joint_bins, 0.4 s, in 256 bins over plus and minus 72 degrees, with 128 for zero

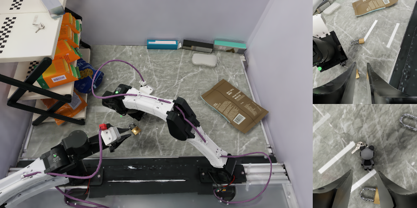R joints 62 142 128 -87 39 105, 286 54 61, 49 -42 -76, -64 -77 1, 43. L joints -62 14 17 -9 1 11, 118 93 204, 45 -89 -8, -88 -43 -19, 18. Camera -202 26 943, 51 -5 -86, -3 -100 4

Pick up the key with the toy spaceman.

126 123 111 145 130 120 125 128 128 128 128 128 128 49
